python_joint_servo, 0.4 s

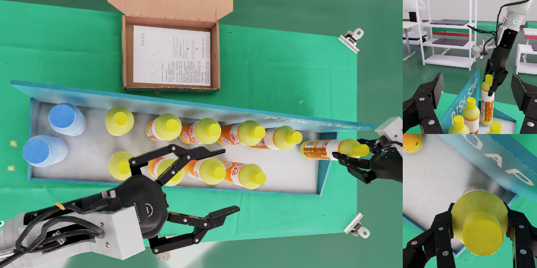R joints 126 -33 -123 75 -70 -45 66, 439 -362 188, 24 15 -96, 54 -84 0, 49. L joints -71 43 45 -52 27 82 17, 412 24 446, 22 -98 0, -98 -22 0, 75. Camera 464 180 889, 2 -26 -96, -3 -96 26
right.servo_j([2.201, -0.570, -2.154, 1.310, -1.227, -0.782, 1.157])
right.gripper.move(0.049)
left.servo_j([-1.247, 0.755, 0.784, -0.912, 0.464, 1.423, 0.301])
left.gripper.move(0.075)

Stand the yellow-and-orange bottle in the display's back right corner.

right.servo_j([2.167, -0.569, -2.102, 1.307, -1.256, -0.795, 1.168])
right.gripper.move(0.032)
left.servo_j([-1.261, 0.742, 0.834, -0.923, 0.425, 1.406, 0.318])
left.gripper.move(0.076)
